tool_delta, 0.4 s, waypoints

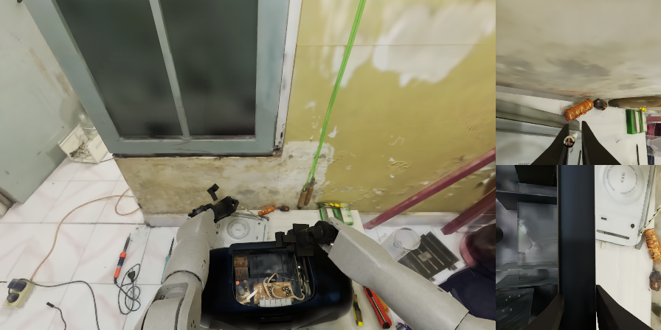R 140 855 365, -44 87 21, -5 -26 96, 24. L -58 896 560, 54 55 64, 69 -72 3, 11. Base. Camera 1035, -1 76 65, 100 1 0

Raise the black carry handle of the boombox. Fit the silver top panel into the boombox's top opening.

R513505471498500499492 L502531498496500533499 B500500500
